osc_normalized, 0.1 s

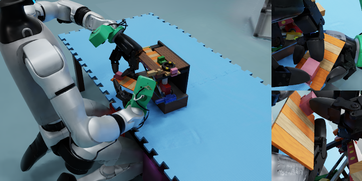R 239 -52 149, -34 88 34, 93 37 -3, 48, tips 3 57 128, 0 114 121, -42 46 51. L 238 -45 162, -50 -19 -85, -39 92 2, 20, tips -4 -75 127, -6 -103 123, -46 -48 60. Camera -94 -681 655, 41 67 -62, 85 -53 0

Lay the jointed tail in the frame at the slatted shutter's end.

[-0.008, 0.009, -0.005, -0.018, -0.004, 0.014, 1.00, 0.000, 0.000, 0.000, 0.000, 0.000, 0.000, 0.000, 0.000, 0.000, -0.001, 0.002, -0.002, 0.000, 0.000, 0.000, 1.00, 0.000, 0.000, 0.000, 0.000, 0.000, 0.000, 0.000, 0.000, 0.000]
